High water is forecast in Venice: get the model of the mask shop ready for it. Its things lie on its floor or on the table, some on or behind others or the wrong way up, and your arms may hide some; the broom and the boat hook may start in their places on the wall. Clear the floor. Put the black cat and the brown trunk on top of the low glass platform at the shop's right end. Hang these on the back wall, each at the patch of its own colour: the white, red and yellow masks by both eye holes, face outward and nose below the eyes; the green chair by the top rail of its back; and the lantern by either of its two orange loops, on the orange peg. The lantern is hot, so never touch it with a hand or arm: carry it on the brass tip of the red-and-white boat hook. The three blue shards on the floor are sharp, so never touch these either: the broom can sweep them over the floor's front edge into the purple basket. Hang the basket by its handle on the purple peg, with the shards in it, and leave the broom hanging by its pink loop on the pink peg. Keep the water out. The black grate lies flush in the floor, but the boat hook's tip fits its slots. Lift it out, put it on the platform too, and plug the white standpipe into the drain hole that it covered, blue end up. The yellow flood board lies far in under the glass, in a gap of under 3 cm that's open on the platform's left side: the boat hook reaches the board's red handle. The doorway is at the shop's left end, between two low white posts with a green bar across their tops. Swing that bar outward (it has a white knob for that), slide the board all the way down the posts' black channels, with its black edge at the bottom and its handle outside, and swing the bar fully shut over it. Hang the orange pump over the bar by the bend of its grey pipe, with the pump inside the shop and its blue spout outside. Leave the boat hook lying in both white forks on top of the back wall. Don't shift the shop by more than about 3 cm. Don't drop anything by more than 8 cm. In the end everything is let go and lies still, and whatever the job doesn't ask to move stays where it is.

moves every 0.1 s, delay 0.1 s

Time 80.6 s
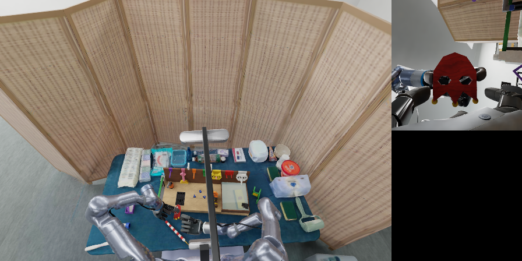C546 R473775347428451549455587520072e582721332 L467770353589545505455586523063e408668322

R493496500
R493496500
R495498499
R498499500
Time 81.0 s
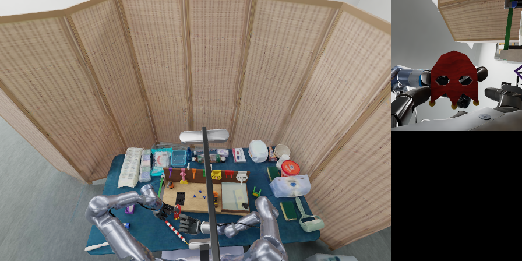C546 R470774347428451549454587520072e580720333 L467770353589545505455586523063e408668322

hold
hold
R500500500500500500460
R500500500500500500460
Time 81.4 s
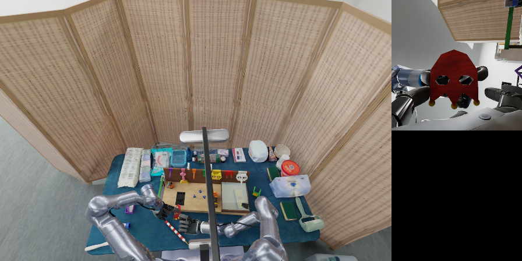C546 R470773347428450549454586520068e580720333 L467770353589546505455586523063e408668322

R501501500500500500460
R501501500500500500460
R501501500500500500460
hold
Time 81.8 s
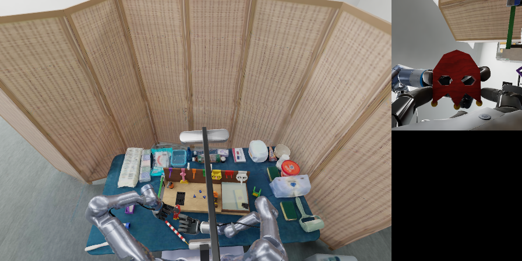C546 R470773347428450548454586521063e580720333 L467770353589546505454586523063e407668322

hold
hold
hold
L501500500500500500518
L501500500500500500518
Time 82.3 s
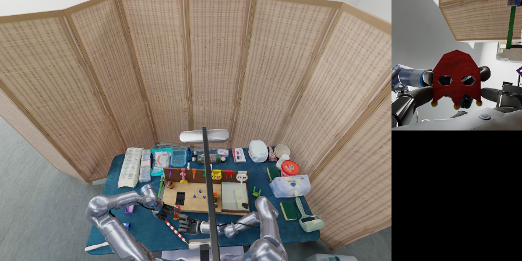C546 R470773347428450548454586521063e580720333 L467770353589546505454586523063e407668322

L501500501501500500513
L499500501501500500505
hold
hold
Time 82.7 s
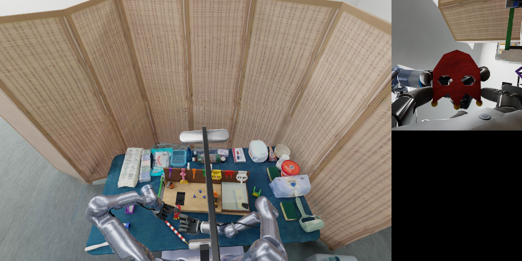C546 R470774348428450548454586521063e580720333 L467770353589545505455586524070e407668322

hold
L494496509
L490491518
L487488524501499503500
L485489522501500505500
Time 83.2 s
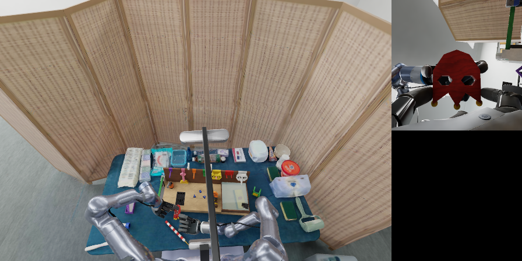C546 R470773347428450548454586521063e580720333 L465768357589545504455586524070e407668321

R506494501497502502490 L478487518503503508500
R513488500495503505490 L470485516505504511500
R512487500497502505490 L473488512504504510500
R513487501496502505490 L472489510503504510500
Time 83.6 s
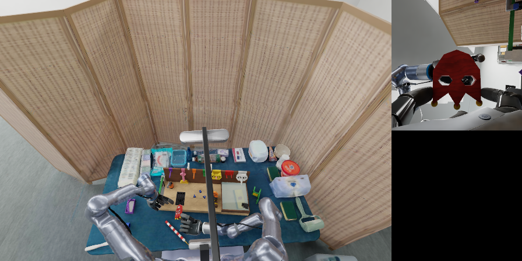C546 R473771347431450553451585517063e585720330 L457762363584555501448579531070e409664320

R516484501494503507490 L467488510504504510500
R518482501494503507490 L463486511505504511500
R512487500496501505490 L473491507503502508500
R512488502496502505490 L474492506503503507500
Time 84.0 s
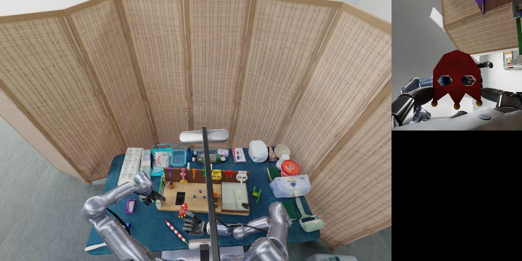C546 R479765347438450561444582510063e594721324 L445757366576565499440570538070e409660318

R515486503495503507490 L468490507504505509500
R517483503494503508490 L462488508505504511500
R512487500498501504490 L474493504503503507500
R512488501497501505490 L473494503503504507500
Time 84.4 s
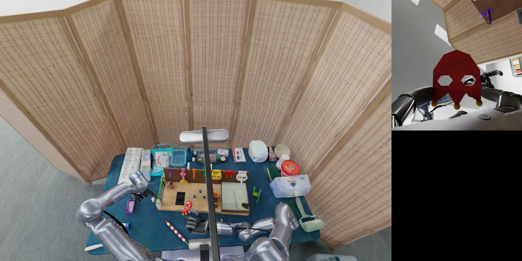C546 R485760349446452569437578505063e599718322 L434753369567574498435561546070e408657314

R516486505493503508490 L468493504505505510500
R517484505494503508490 L463491506506505511500
R518484506492503508490 L463493504505506511500
R519484507491503509490 L461493505506507512500
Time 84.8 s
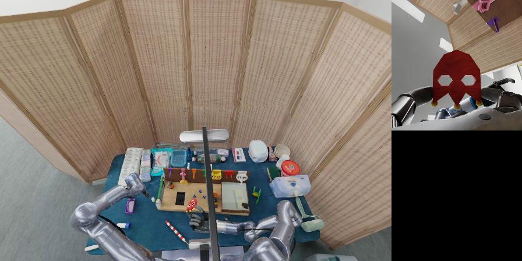C546 R491756351453455576430572500063e600713324 L424750370559581497433550554070e406654310

R516486506494503508490 L468495503505506510500
R518486508493503509490 L468496502506506510500
R523485512489504510490 L465497503508508512500
R516488509494503506490 L473499500505505509500
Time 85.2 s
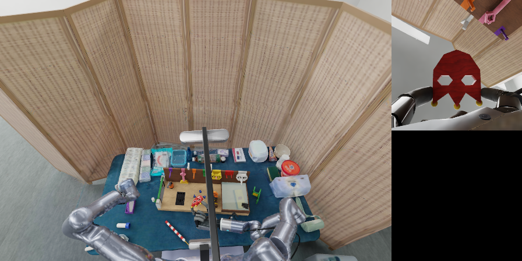C546 R498751354463462585422562493063e602708325 L411747373546589500433535565070e405652305

R517489509493503507490 L475501499504506510500
R523488513488504511490 L468499502508509513500
R528487518488505511490 L466501499508510514500
R528489519488505511490 L469504497508510514500
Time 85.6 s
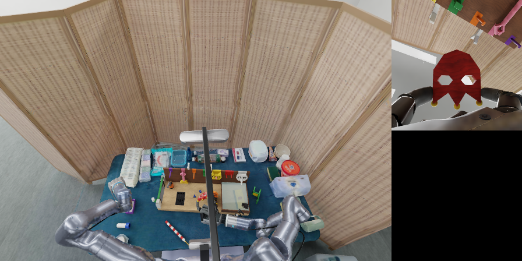C546 R509747361474476593413548488063e604701325 L398746375528596507438513577070e402652300

R529491520488505510490 L473506498508510514500
R529493520487505510490 L475508495508510514500
R517495512494503506490 L485506495504505508500
R517498512494503505490 L486508494504505507500
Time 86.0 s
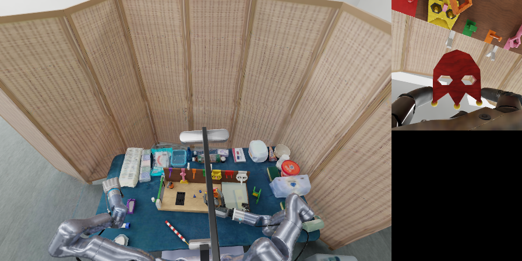C546 R520744369484492598406532487063e606696325 L388747375512598515449493586070e397657296

R524501516488505508490 L484505499507509511500
R519498513493504505490 L486508494504505508500
R519501513493504505490 L489507495504505507500
R525506517488506507490 L488506497507509510500
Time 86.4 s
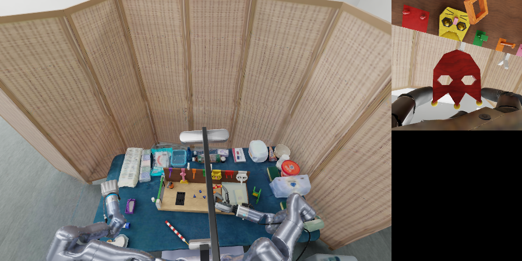C546 R527745374489506599403522488063e607695324 L384749374502597522460480590071e393664293

R521504515493505504490 L488507495505506508500
R520506514493504504490 L489508493504505508500
R525512516488505507490 L491506495506508511500
R521509514492505505490 L491507494504506508500
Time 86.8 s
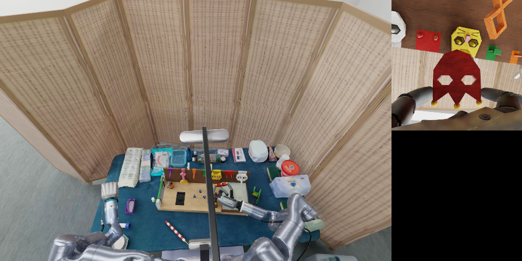C546 R536749381495522598401513492063e607694324 L382751374492595531475469592071e389672289

R519511513493505504490 L493507493504507508500
R521517515489506506490 L494505493505509511500
R519515514491506504490 L494508491503507508500
R516515515492506504490 L496505490503509509500
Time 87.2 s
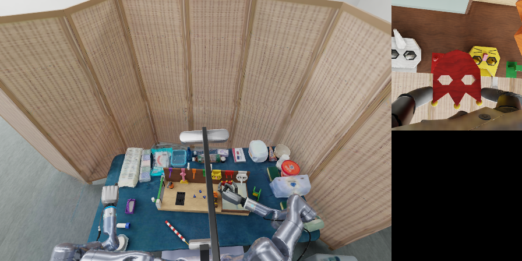C546 R544755387501536593400505499063e607696324 L380753371485591538491461592071e387679284

R516519518490506505490 L498504488504512512500
R513514519492506504490 L501503482502514513500
R507508518494504503490 L503500478501515512500
R502502511497502502490 L503496479500512510500
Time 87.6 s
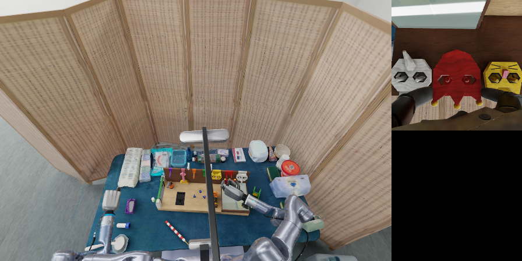C546 R550762394506549587400499507063e606698324 L382754367479587545515458589071e386682280

R500498505 L501494482499508507500
R499498501 L503493486499507504500
R499498501 L501495489499505504500
R499498501 L500496491499504503500
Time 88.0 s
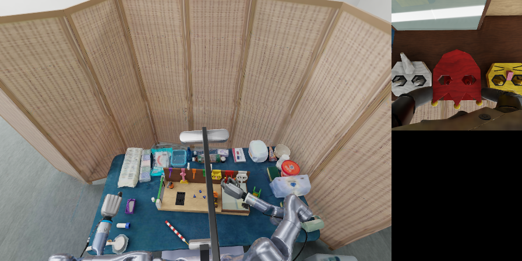C546 R550763395507551586400498509063e605698325 L384751361478586546528460587071e387678278

R499498501 L501496492499503502500
R499498501 L500496492
L501496493499502501500
L502497493499503501500
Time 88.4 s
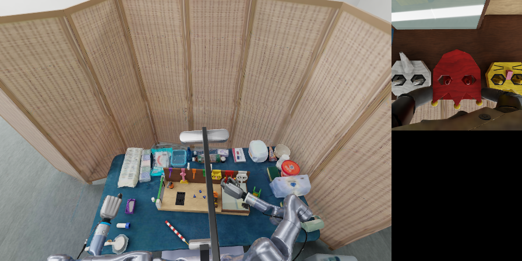C546 R550762395506551586400498508063e605698325 L385750358478586546533462586071e387675277

L501496493500503502500
L500498494
L499499497
hold
